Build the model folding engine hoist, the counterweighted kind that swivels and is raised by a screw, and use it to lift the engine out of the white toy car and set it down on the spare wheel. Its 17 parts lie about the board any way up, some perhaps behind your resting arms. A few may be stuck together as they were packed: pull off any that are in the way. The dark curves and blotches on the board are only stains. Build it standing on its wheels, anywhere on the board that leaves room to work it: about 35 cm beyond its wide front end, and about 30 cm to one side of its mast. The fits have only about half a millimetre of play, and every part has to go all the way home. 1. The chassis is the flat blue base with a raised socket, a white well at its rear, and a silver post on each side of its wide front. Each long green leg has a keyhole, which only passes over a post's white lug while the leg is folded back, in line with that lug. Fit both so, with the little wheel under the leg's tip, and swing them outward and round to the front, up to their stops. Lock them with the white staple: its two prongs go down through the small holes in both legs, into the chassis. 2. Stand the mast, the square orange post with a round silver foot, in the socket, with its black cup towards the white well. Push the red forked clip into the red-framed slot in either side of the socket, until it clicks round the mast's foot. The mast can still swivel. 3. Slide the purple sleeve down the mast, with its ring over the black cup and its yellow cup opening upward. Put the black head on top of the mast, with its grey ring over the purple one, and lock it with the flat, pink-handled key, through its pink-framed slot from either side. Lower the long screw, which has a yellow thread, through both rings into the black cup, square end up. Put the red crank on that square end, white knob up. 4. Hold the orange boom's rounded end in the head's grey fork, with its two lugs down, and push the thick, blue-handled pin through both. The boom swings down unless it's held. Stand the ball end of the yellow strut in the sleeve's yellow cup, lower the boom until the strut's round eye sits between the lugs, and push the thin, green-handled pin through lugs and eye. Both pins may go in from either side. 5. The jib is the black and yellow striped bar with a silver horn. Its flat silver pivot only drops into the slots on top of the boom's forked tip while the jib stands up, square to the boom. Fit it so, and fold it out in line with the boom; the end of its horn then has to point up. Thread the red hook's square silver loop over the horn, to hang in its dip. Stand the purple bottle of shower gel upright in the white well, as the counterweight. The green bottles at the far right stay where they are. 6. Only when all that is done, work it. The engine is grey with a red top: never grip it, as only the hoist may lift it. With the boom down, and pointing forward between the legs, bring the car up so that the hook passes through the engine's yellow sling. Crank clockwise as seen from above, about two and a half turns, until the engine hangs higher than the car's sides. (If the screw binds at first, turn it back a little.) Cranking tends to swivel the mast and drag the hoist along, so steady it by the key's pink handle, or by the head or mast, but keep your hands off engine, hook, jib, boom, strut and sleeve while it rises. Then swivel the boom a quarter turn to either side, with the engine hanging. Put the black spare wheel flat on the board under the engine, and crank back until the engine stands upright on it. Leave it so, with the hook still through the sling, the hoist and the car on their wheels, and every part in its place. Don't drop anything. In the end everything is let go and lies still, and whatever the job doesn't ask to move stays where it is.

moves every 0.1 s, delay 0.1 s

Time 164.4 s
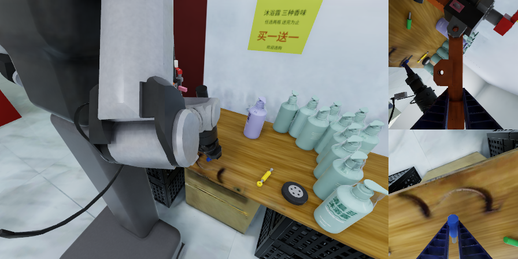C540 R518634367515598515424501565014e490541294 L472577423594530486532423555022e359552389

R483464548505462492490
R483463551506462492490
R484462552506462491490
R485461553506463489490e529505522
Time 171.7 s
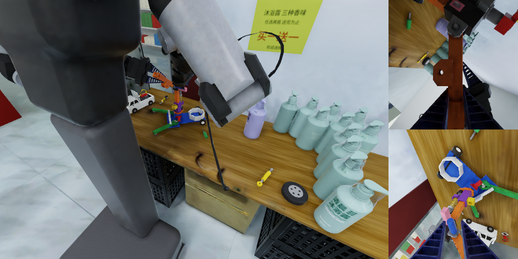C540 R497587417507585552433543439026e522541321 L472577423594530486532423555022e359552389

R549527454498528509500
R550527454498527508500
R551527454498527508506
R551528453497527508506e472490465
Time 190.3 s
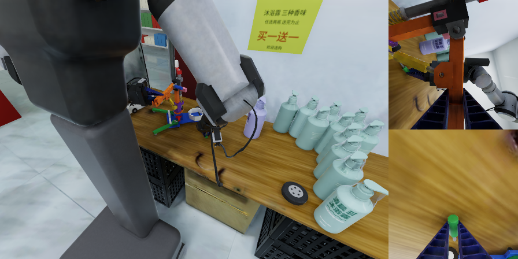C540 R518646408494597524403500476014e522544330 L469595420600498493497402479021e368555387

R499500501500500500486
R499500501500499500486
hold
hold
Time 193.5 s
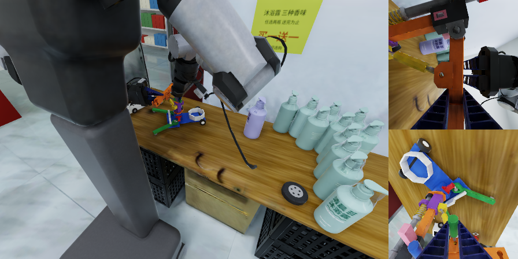C540 R484600418486593533450522417015e530538336 L469595420600498493497402479021e368555387

R496500502
R496500502
R496500502
R495500503
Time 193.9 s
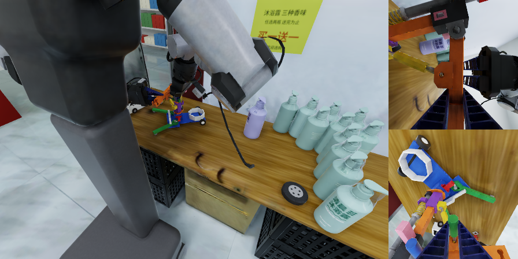C540 R483600419486593533450522417015e529539337 L469595420600498493497402479021e368555387

R494500503
R494500503
R494500503
R495500503
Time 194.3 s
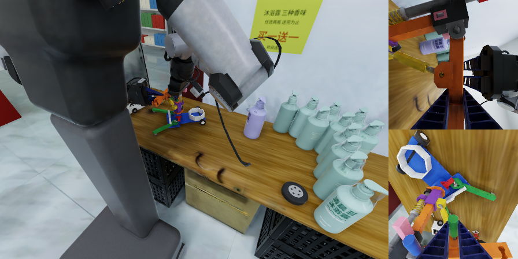C540 R480600420486593533450523417015e528540339 L469595420600498493497402479021e368555387

R495500503
R494500503
R494500503 Le496499503
R494500503 Le496499503
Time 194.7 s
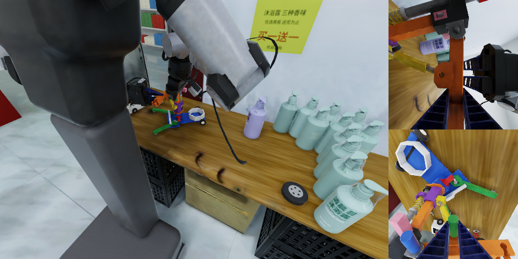C540 R478600421486593533450523417015e527541341 L469595420600498494497402479021e368555387

R494500503
R494500503
R495500502
R500500500500500500508
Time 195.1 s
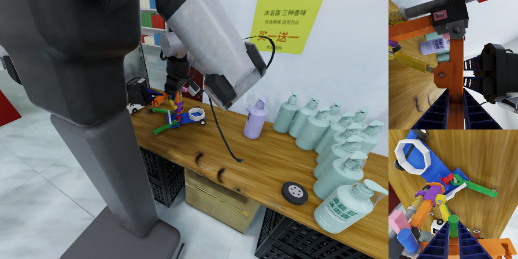C540 R478600422487594533450522417015e526541342 L469595420600498494497402479021e367555388

R500500500
hold
hold
R499500500500500500514 L500500500500500500490
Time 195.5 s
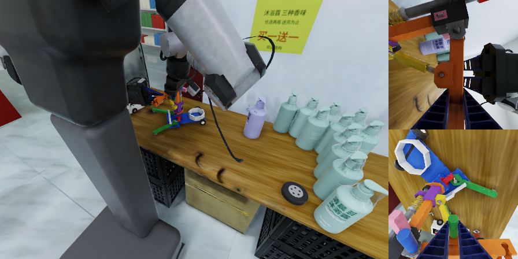C540 R478600422487594533449522417015e526541343 L469595420600498494497402479021e367555388

R499500500500500500510
hold
hold
hold
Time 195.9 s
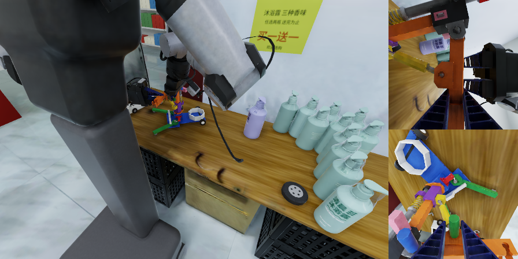C540 R477600422487594533449522417025e526541343 L469595420600498493497402479021e367555388

hold
R501489496
R503478493
R507475492
R508478492500500501500
R517506493496499503520 L500500500500500500514
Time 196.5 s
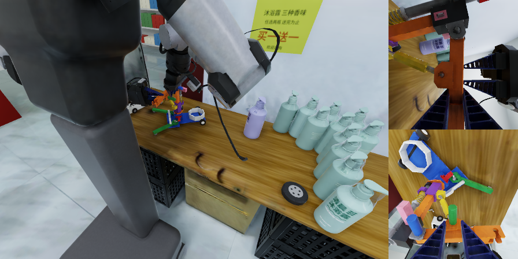C540 R478592418486594532450521416025e528539341 L469595420600498493497402479021e367555388

R526532495493499505520 L500500500500500500513
R527546500493504507526e495505487 L488500501500500500509
R520546507496507508516e488511491 L477500502
R506527498497511506508 L473502503501499501500
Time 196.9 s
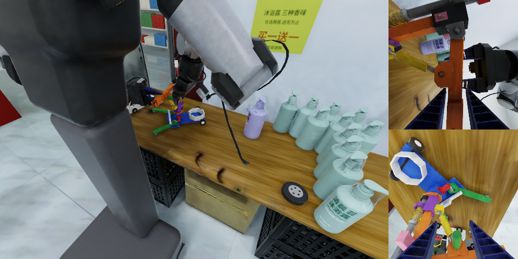C540 R486606419477594526447511416058e529539337 L465596421600499494497402479032e364554388

R500508488498515502500 L475502504501499502500
R495499491499508501500 L478511520506495512500
R497499496 L481520536510491522500
L488521543514489526500
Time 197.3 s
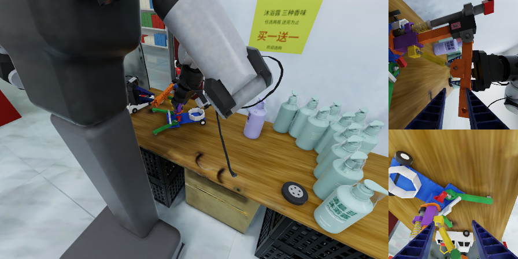C540 R486608416478594527437508423059e526541333 L454603433597523505523407470032e355550388

L495522543515489528500e480489509
L499516534512492523500e487491515
L501509527510494516500
L501510521508495514500
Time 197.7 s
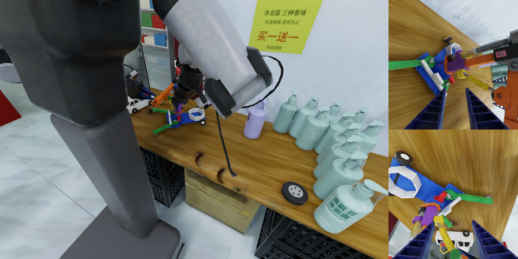C540 R486608416479594527437508423059e526541334 L452611446585549521553424463032e350547391

L501509518507496512500
L501510521507495514500
L500512525507494516500
L499513531509492518500
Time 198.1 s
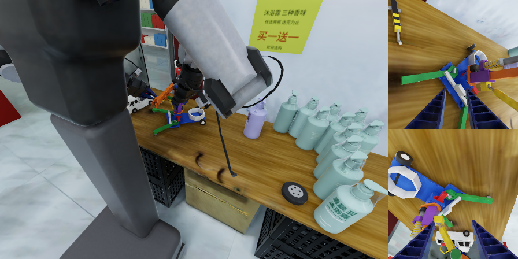C540 R486608416479594527437508423059e526541334 L451617455570563533571442460032e357550392

L497516535510491520500
L498519536510490522500
L497521538511489524500
L499524539511490523500e551504519
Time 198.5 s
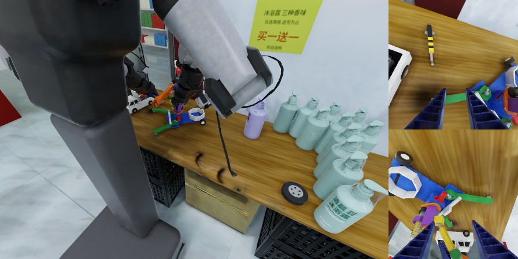C540 R486608416479594527437508423059e526541334 L449626473536575555592480467032e378555392

L498528541510490523500e550497532
L500526532506494517500
L506522520502498508500
L499513511501499504500
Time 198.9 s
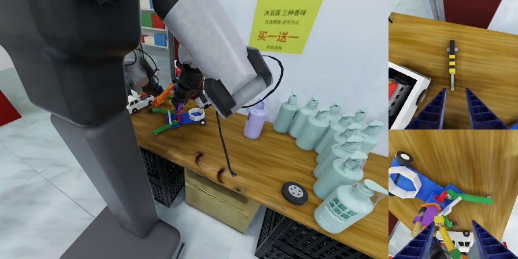C540 R486608416479594527437508423059e526541334 L449634485517575563596501473032e391555399

L498505503e500498509
Le497499505
hold
hold
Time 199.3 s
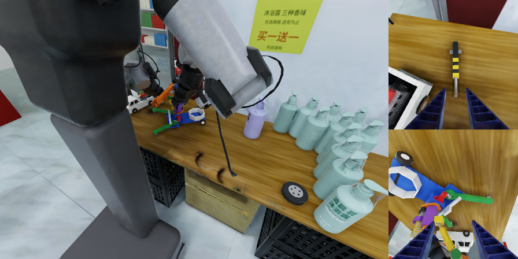C540 R486608416479594527437508423059e526541334 L449635486516575564596502473032e393554402

hold
L501507504
L503513509499500499500
L504517515
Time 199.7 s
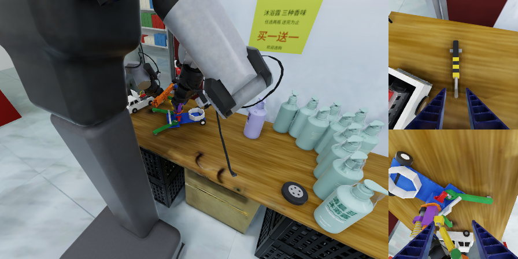C540 R486608416479594527437508423059e526541334 L449638487517576563596502473032e396552405

L504519517e519485530
L503516513e519484527
L500511511
L499506506500500501468
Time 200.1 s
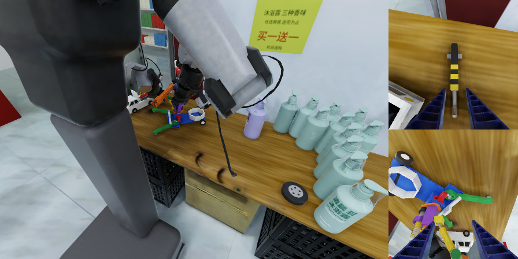C540 R486608416479594527437508423059e526541334 L450644493517576563596501474032e402548413

L501502501500500500468
L501500501500500500482
L501500500500500500489
L500499500500500500489
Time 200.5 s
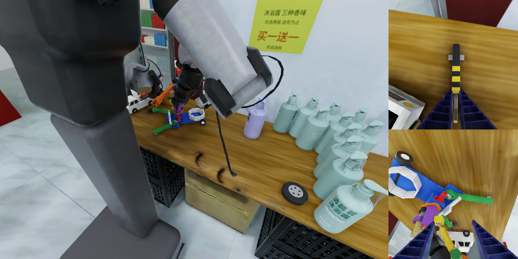C540 R486608416479594527437508423059e526541334 L451645493516576563596501473012e404547415

L500500500500500500489
hold
hold
hold
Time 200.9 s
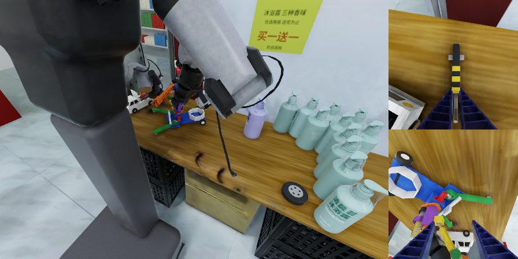C540 R486608416479594527437508423059e526541334 L451645493516576563596501474012e403547414

hold
R500500498497505505500 L500490500
R499501496494510510500 L500481499
R501502493490517515500 L498475486490499497490
R500502490486522520500 L496474471480499495490
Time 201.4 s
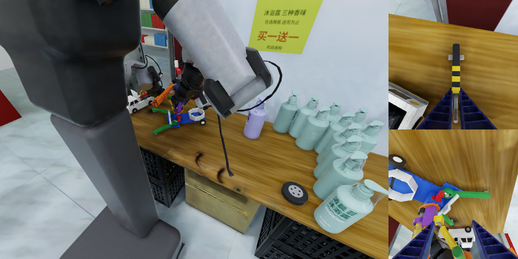C540 R485608415469592523427492432059e525542333 L450640490516580557596499474012e397549414

R502503489484524522500 L496466460475499497490e464498513
R502503489484524522500 L497462450471500500490e476492519
R501503489484525523500 L501457447473503506490
R501503490484525523500e486509491 L503453448475503509490
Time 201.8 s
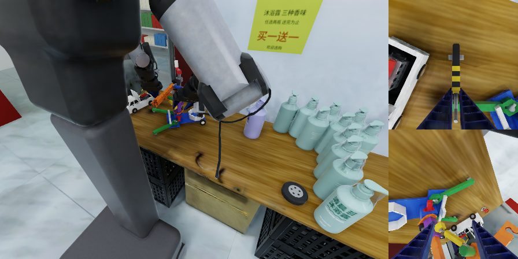C540 R484607411443580517419449471059e522544330 L447624466512598516597492477012e390547419

R502503489483525523500e485509491 L505453449476504510490
R500502490483525524500 L505454450476505511490
R501503489483525523500 L504459456479505511490e525478524
R501503489483525523500 L503463462482504511490e512464538
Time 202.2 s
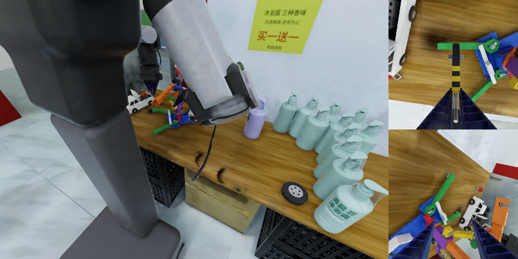C540 R484607408427565522435424509059e518546326 L449608447499599484596497474012e397540426

R500503489484525523500 L499462461482506513490
R500503489484525523500 L498459458482507514490
R500503488484524523500 L500457454482507513490
R501503489485523522500 L500456454483508512490
